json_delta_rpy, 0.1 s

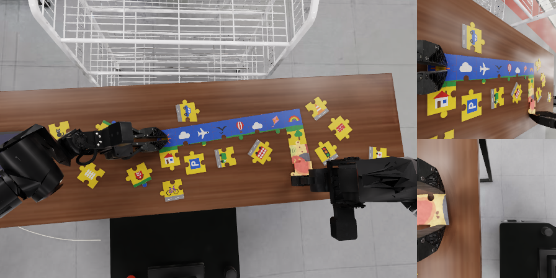R 276 -382 60, 0 -1 -100, 1 100 -1, 50. L 411 5 59, 8 -77 -63, -99 -10 -1, 6. Camera 301 -30 929, 12 -10 -99, -7 -99 9

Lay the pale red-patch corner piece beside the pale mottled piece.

{"right": {"grip": 0.44}, "left": {"grip": 0.05}}
